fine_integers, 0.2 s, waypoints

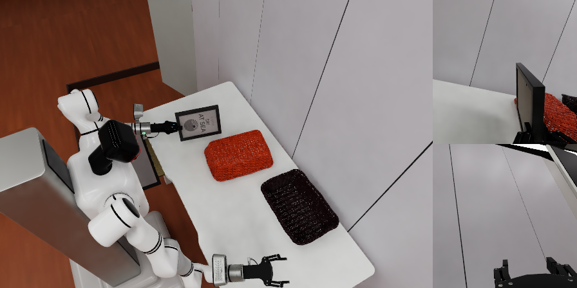R 399 -478 227, 80 -44 40, -39 -90 -21, 62. L 341 300 122, 95 -28 -12, -22 -91 34, 15. Camera 86 -623 1305, 25 52 -81, 90 -43 0
39880,-47792,22737,14910,-5787,24332,6200,34140,30043,12166,20793,713,17615,1493

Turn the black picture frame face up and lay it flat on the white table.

39880,-47792,22737,14910,-5787,24332,6200,34088,33397,10166,18128,7287,13229,0
